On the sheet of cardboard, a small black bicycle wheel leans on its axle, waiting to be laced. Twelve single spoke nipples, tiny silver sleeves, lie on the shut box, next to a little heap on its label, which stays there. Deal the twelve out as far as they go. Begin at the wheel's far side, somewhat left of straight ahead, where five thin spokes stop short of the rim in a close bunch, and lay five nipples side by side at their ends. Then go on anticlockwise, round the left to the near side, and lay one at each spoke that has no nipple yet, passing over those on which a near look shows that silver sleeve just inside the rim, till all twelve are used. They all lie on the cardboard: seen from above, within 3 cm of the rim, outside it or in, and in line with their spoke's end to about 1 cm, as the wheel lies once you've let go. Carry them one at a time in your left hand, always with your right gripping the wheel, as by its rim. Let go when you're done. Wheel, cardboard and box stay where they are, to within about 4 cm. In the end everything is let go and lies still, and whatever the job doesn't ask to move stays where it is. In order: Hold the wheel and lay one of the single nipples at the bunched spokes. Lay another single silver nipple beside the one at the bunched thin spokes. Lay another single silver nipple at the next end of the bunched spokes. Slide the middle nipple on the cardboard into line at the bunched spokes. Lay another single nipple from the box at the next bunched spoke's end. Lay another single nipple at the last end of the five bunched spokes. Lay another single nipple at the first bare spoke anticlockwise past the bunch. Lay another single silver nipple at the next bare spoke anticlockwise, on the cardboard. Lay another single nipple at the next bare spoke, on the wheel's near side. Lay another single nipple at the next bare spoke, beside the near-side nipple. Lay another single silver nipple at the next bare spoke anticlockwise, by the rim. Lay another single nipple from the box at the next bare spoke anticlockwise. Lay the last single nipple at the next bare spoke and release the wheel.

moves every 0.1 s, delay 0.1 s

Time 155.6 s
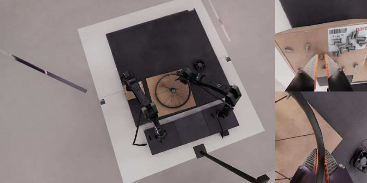C580 R598805341486592537551474582014 L491806311501600499599499512014

L501505499
L501505500
L500504499
L501504499
L501504499
L500504499
L501504500
L500504500
L500504499
L500504500
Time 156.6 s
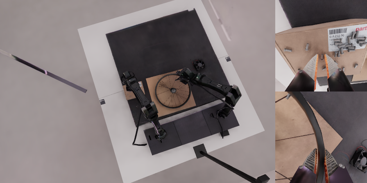C580 R598805341486592537551474582014 L491806311501600498599499512014

L501504500
L500504499500500500495
L500504499500500500495
L500504499500500500495
L500504499
L500504499
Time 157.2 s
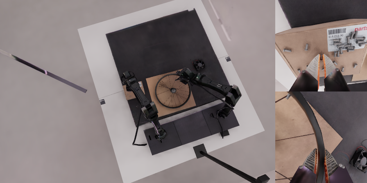C580 R598805341486592537551474582014 L491806311502600498599498511006

L499504499
L500504499
L500504499
L499490501502500502500
L498476502506500504500
L506471506506495501495
L515466511506490498495
L527465519507485495500
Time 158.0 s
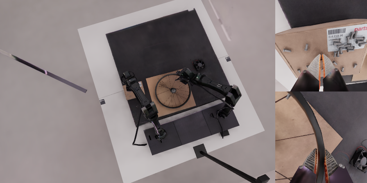C580 R598805341486592537551474582014 L491806312502600499599498512004

L536466526507481492500
L537474523505481491500
L538481521503480489506
L539482519503480488500
L540480522504480488500
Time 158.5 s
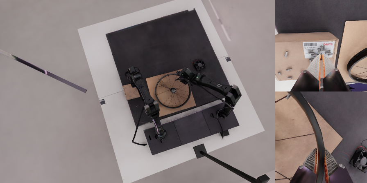C580 R598805341486592537551474582014 L503802322510599504596490526004

L532478517504483491500
L533480519503483491500
L535482519502483490500
L539485522502482488500
L533484516502485490500
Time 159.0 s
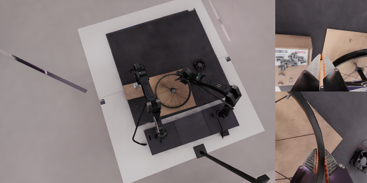C580 R598805341486592537551474582014 L516803330519598508589479540004

L534484515501484489500
L535484517501483489500
L539486520500482488500
L531485515500485490500
L530485513499485490500
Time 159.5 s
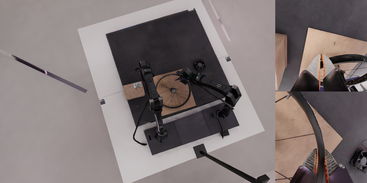C580 R598805341486592537551474582014 L530806336529595509579471553004

L527483510498484491500
L526483510498484491500
L525483509498485491500
L522485506498486492500
L516486505498487493500
